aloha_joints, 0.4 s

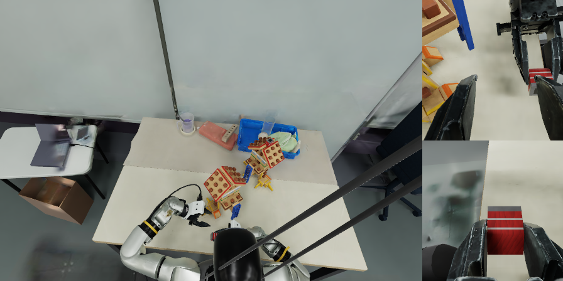R joints -10 -39 32 -30 29 23 44, 172 36 91, 2 96 -28, 99 -5 -10, 25. L joints -39 77 -32 -21 -52 21 -64, 221 69 154, -5 -84 -55, -100 7 -1, 43. Camera -103 78 1016, 66 -1 -75, 2 -100 3
[-0.674, 1.346, -0.558, -0.362, -0.915, 0.363, -1.112, 0.53, -0.180, -0.682, 0.562, -0.515, 0.510, 0.407, 0.772, 0.31]

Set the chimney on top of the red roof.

[-0.711, 1.279, -0.422, -0.277, -1.174, 0.300, -1.159, 0.54, -0.009, -0.796, 0.174, -0.664, 0.906, 0.246, 0.886, 0.00]
